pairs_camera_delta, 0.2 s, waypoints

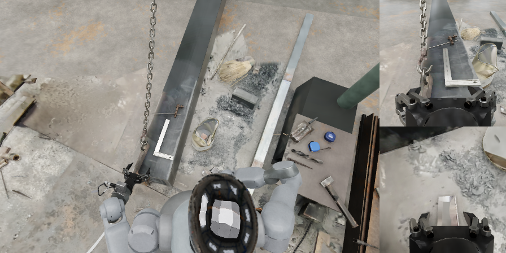R 123 342 1523, -31 14 94, 61 -73 31, 71. L -261 210 1162, 23 -48 85, 96 25 -12, 97. Camera 1546, -2 -41 -91

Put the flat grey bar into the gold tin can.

R: position x=+9 y=+6 z=-2 rotation rx=-0.1 ry=-0.2 rz=+0.0 grip=+1
